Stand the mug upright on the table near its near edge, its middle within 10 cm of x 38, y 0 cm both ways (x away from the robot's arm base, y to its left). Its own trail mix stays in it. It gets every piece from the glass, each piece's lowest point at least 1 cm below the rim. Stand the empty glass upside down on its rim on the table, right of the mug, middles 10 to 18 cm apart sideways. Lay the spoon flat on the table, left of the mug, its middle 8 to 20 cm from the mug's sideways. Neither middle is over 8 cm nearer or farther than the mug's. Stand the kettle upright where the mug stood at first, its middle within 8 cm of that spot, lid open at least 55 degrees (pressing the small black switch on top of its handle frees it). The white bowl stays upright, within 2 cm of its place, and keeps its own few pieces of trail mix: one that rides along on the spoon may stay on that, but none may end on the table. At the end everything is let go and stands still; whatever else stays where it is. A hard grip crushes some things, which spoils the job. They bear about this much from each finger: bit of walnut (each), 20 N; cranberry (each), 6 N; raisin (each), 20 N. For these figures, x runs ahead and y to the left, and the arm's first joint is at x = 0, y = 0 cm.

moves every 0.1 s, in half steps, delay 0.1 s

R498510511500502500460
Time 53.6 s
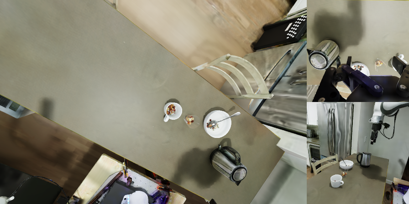C604 R585605131504600502417502555088e498535043

R494518523501506502460
R488536547501510502460
R483550567504516502461
R480556574505516504472
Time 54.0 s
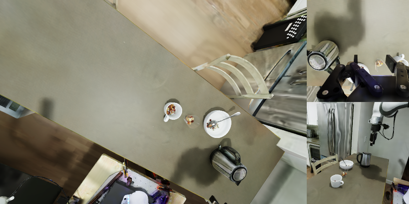C604 R584608133504600501418502557059e499534044

R478560578503518505482
R479560580505520507492
R479560582506520505500
R485546566505516504500
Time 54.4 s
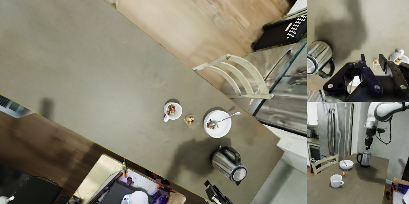C604 R581617144502600502423500564036e503533050

R483546565505516504500
R483548567505518504500
R480554577506520505500
R483544565503516505500
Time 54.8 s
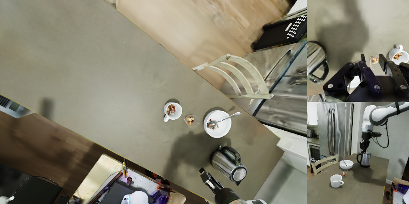C604 R579624153501600503428499569036e507532056

R483546567503516505500
R484546572505518504500
R483550582506520505500
R487538569503516505500
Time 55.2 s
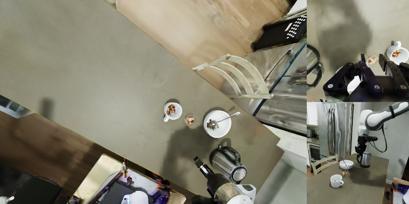C604 R576632161500600504433497574036e511531063

R486540572503518505500
R488544578505518507500
R484550586506520505500
R486540572503516505500
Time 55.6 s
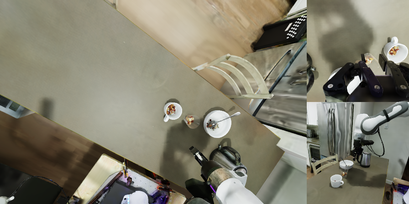C604 R574639170499600506439495579036e515532070

R486544575503516505500
R486544579505518507500
R484550586505520507500
R486540572505516507500
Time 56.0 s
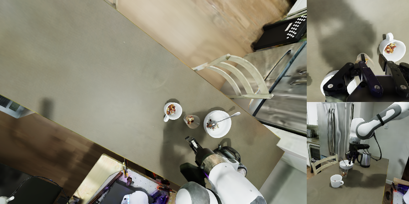C604 R571647179498600507445493583036e519533078

R487540569503516505500
R489534566503516505500
R490530560505514504500
R489528556505512504500
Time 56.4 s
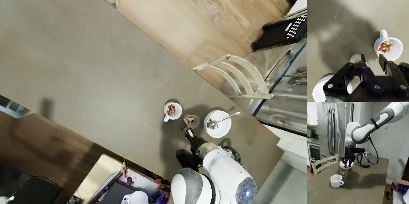C604 R569653187497600508451492587036e523535085

R492522549503512505500
R493518543502510503500
R494512538502508503500
R495510535504508502500
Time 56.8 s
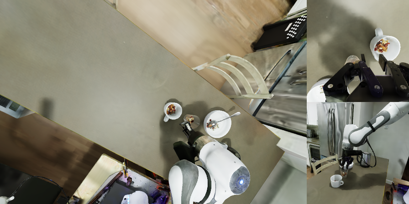C604 R568657191496600509454491588036e525537089

R495508532504508502500
R494508531502508503500
R494510531502506503500
R495506528502506503500
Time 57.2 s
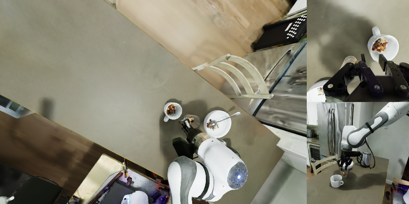C604 R568659194496599509456490589036e526538091

R497504524504504502500
R498500518
R497498517
R496496515
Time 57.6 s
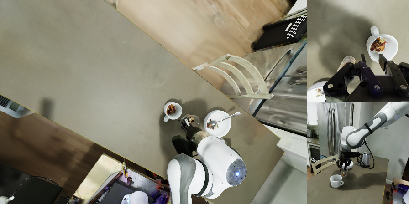C604 R568660195496599509457490590036e527539093

R496496515
R496498512
R498500508
R499500506
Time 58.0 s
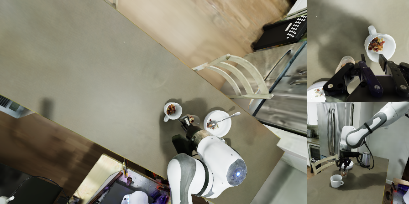C604 R567660197495599511458488590036e527539093

hold
hold
hold
hold
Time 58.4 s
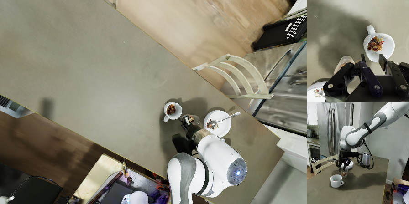C604 R567660197495599511458488590036e527539094

hold
R501524497
R499548496
R499570498
R496578498
R495572496
R497548495
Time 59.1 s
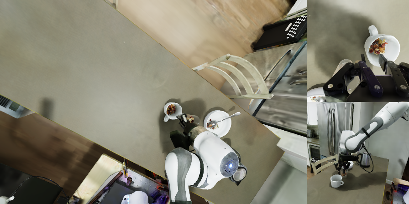C604 R567668198495599511459488590036e530542097

R498536494
R498526494
R498524494
R498522494
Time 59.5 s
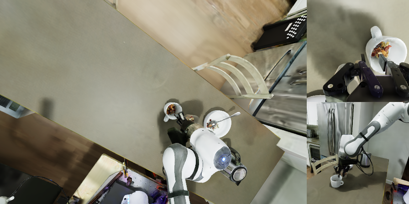C604 R567675198494599511459488590036e531544101

R498522494
R500516493
R500516493
R500516493
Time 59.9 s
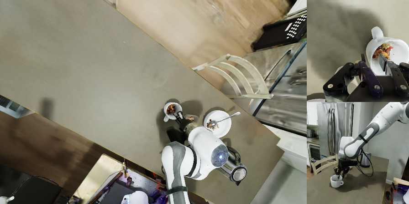C604 R566678199494599511459488590036e532545102

R500518493
R500514493
R500510493
R502504492
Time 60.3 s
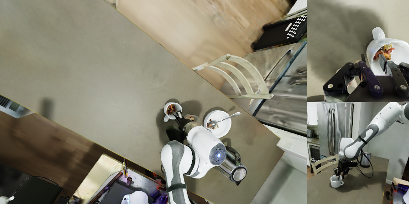C604 R566680199494599511459487590036e533546103

R502502492
R502500492499500498464
R502500492499500498464
R502500492499500498467
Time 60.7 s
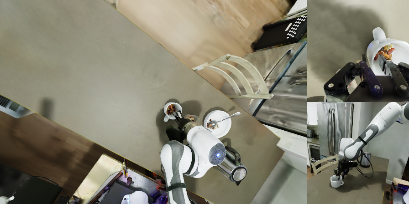C604 R566680199494599511459487590028e533546104

R503498493499500498478
R501498494499500498488
R502496496499500498494
R502496496499500498494
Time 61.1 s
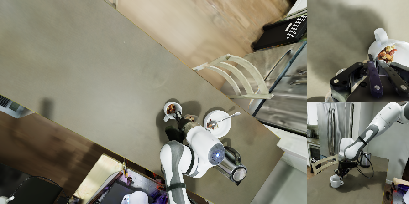C604 R566681198494599511459488590006e533546104

R502496496499500498494
R502496496
R502496496
R501496497
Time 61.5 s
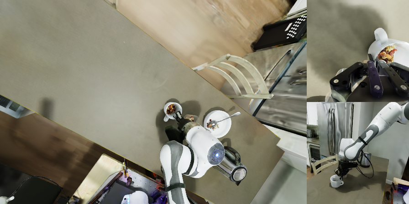C604 R566681198495599511459488590006e533546104

R499496498
hold
R498496501
R498496501
R498496501
R498496501
R498496501
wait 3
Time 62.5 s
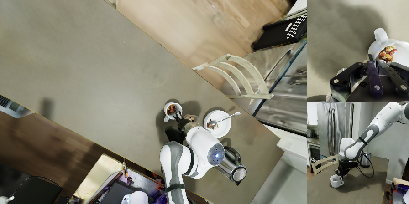C604 R566680198495599510458489590006e532546103

hold
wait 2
R499474498
R499448498
R491440472
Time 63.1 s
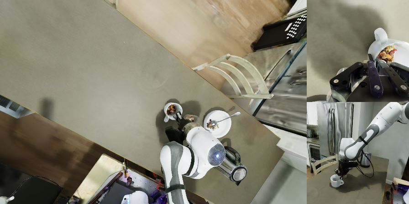C604 R566679198495599510458489590006e532545102

R481440447
R478456433
R475474413
R475486406
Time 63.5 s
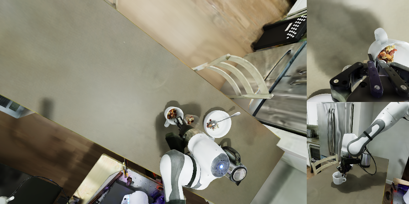C604 R564671192496599510458490590006e528540095

R477494399
R486496398
R495494400507498500494
R503494401507498500494
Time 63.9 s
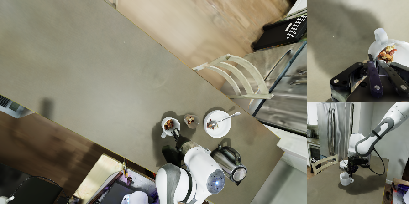C604 R560671177495600507460492591006e523536086

R511492403509498499494
R520492404509496499494
R525492405509496499495
R535490409509498499495
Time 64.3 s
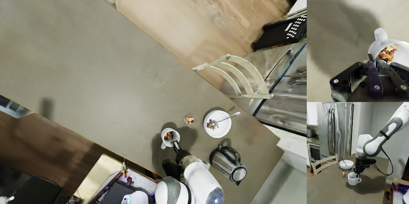C604 R561671162494600507460491591006e519533077

R541490414508498497494
R546490415508498497494
R535490445508496497495
R535502452508496497494
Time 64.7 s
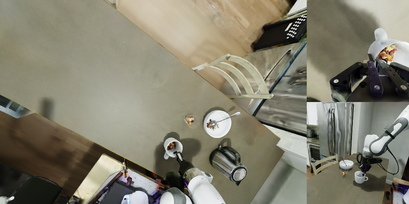C604 R565671148494600507460491591006e515532069

R533510463508496497495
R536516464508496497494
R535516469508498497495
R529518485508498497495
